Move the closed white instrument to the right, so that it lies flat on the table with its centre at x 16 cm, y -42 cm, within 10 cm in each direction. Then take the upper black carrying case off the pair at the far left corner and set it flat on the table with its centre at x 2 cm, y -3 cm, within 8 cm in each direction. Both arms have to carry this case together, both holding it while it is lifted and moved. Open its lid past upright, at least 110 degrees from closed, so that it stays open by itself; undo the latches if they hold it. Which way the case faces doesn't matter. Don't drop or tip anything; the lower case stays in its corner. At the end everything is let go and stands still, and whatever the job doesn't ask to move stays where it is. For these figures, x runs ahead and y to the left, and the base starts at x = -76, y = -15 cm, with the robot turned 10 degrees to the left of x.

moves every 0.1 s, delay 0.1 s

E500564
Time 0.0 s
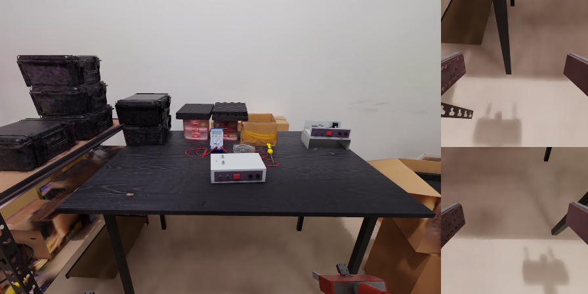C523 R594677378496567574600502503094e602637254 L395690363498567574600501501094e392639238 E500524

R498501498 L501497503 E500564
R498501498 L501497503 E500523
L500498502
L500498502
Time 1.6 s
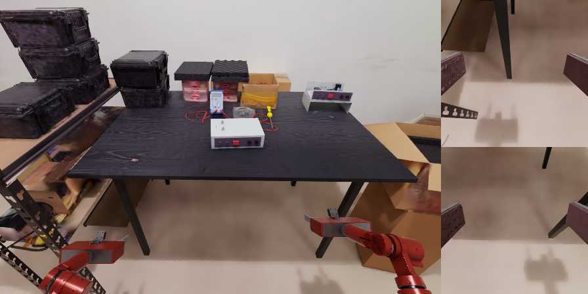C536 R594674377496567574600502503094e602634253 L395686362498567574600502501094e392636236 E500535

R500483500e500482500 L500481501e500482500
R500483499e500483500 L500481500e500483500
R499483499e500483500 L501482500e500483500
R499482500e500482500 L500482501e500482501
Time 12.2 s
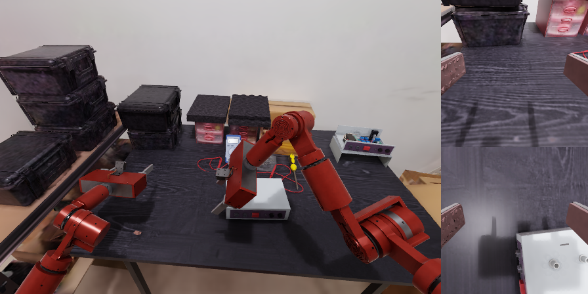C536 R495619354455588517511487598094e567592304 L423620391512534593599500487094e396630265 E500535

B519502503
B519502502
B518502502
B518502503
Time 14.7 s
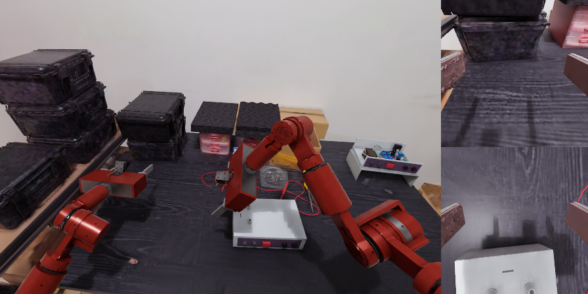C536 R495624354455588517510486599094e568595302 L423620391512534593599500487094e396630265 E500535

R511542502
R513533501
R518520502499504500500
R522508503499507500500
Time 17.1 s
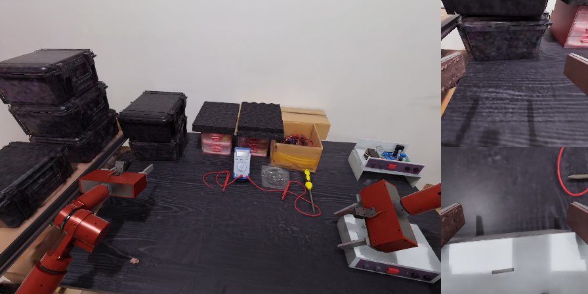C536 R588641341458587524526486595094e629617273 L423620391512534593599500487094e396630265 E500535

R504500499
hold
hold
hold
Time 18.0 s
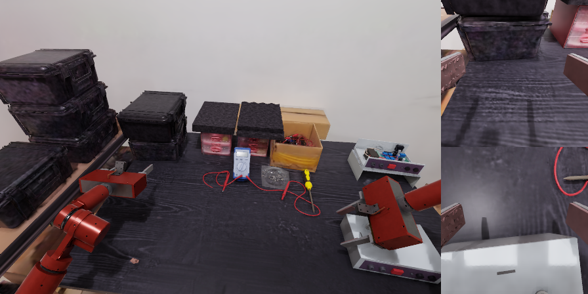C536 R586635340459588524527487595094e628614278 L423620391512534593599500487094e396630265 E500535

R481445505
R480446507500500501500 L502497501499500500500
R478448509500500503500 L504494503498500499500
R469461517502501507493 L511484508497501495500
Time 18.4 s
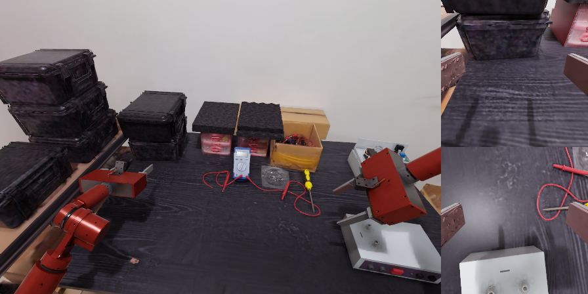C536 R579616342459588523527487595094e622605293 L423620391512535593599500487094e396630265 E500535

R461474524503501511493 L518476512495502492500
R454485529503501514489 L524469516493503490500e506475543
R450492533503502516491 L527464518491503489500
R449493534503502516489 L527461519491503489500
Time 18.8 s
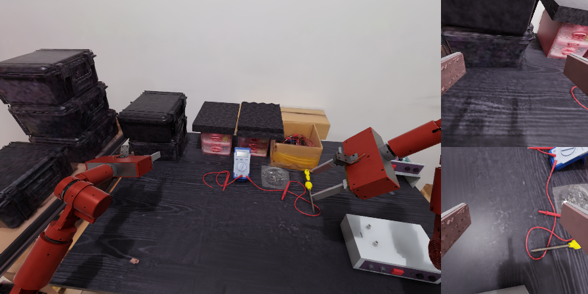C536 R562603352446580527530488595083e612600301 L431611396519540590598487485094e399624278 E500535

R449493534503502516491 L528461519492503488500
R449493533503502517489 L528461518492503488500
R449494533503502517491 L528461518491503489500
R449493534503502516489 L528461518491503489500e504452533
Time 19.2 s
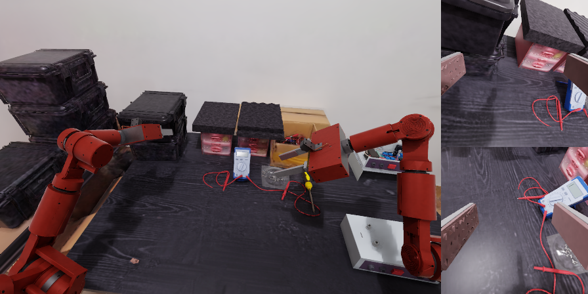C536 R540599367429562533536492593068e600603301 L443596404531548582593468484094e405608296 E500535

R449493534503502517491 L529460518492503488500e500450529
R452493532503502516490 L526463518493503489500
R454493529502502515492 L524464517493502490500
R467494520502501511494 L518474511494502493500
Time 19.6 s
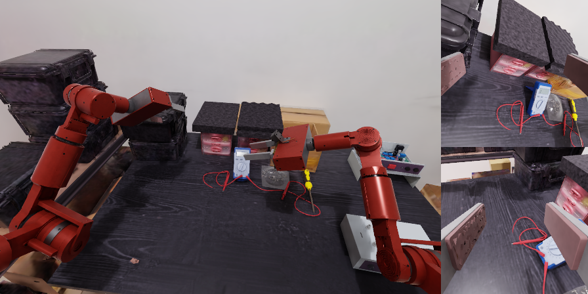C536 R517597384417540538541498591053e586605299 L456579413544552573585449486094e407586309 E500535

R479496513501501507500 L512482507497502496500e496474508
R490498506500500503500 L505491504e493488504
R498498501 L500497501
hold
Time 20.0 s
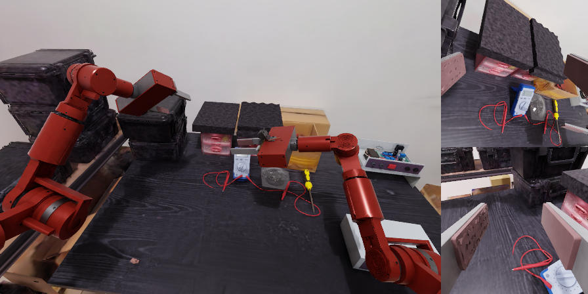C536 R509597388414532539542501591048e581604299 L461573416549553570581443487094e408575313 E500535

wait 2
B506499503
B510498506
B515497509
B517496509
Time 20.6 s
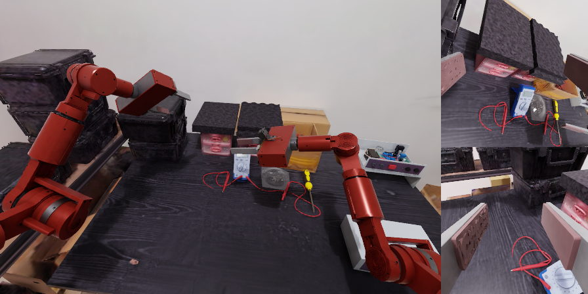C536 R509596388414532539542501591048e581604299 L461573416549553570581443487094e408575313 E500535

B518495510
B518495511
B518495511
B518495511
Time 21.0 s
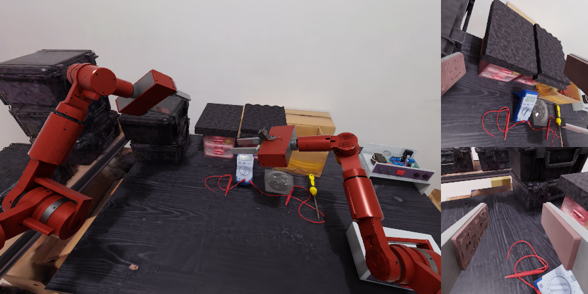C536 R509596388414532539542501591048e581604299 L461573416549553570581443487094e408575313 E500535

B518494510
B517494510
B517494510
B517495510
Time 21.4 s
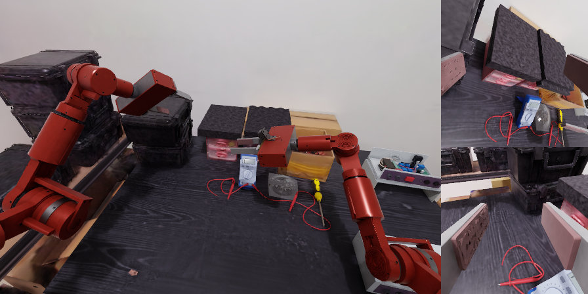C536 R509596388414532539542501591048e581604299 L461573416549553570581443487094e408575313 E500535

B517495511
B518495511
B518495511
B518494511
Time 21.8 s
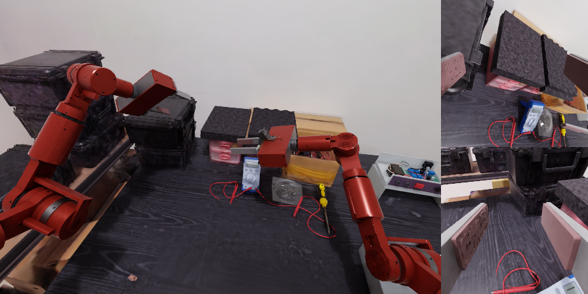C536 R509596388414532539542501591048e581604299 L461573416549553570581443487094e408575313 E500535

B518494510
B517494510
B517495510
B517495510
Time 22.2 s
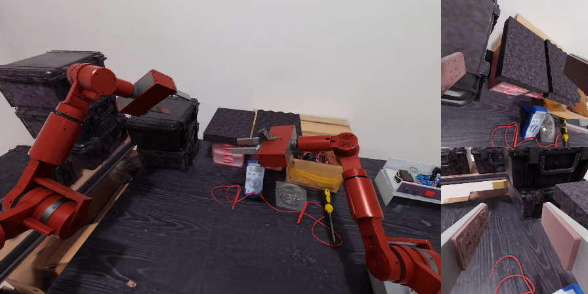C536 R509596388414532539542501591048e581604299 L461573416549553570581443487094e408575313 E500535

B517495511
B518495511
B518494511
B518494511
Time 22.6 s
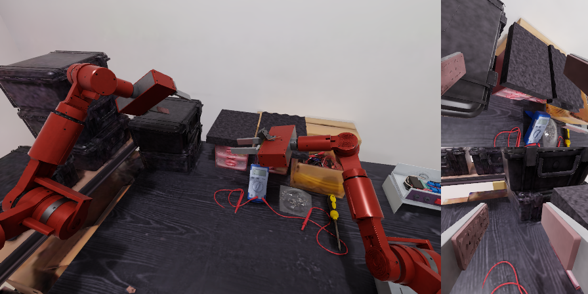C536 R509596388414532539542501591048e581604299 L461573416549553570581443487094e408575313 E500535

B518494511
B517495510
B517495510
B517495510
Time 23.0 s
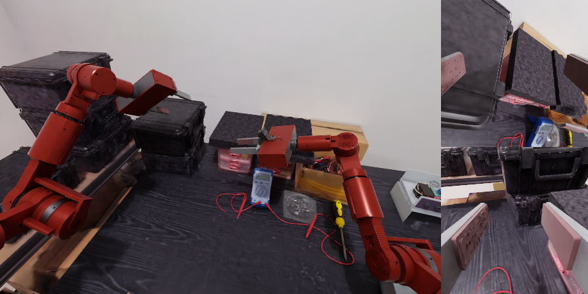C536 R509596388414532539542501591048e581604299 L461573416549553570581443487094e408575313 E500535

B517495511
B518494511
B518494511
B518494511
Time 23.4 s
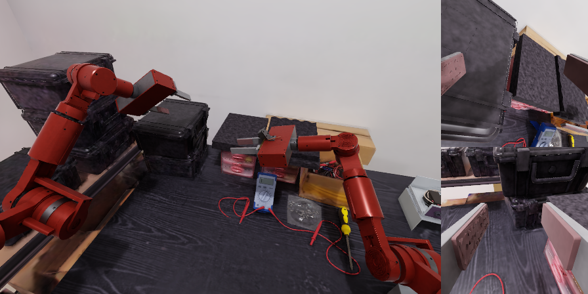C536 R509596388414532539542501591048e581604299 L461573416549553570581443487094e408575313 E500535

B517494510
B517495510
B517495510
B517495511
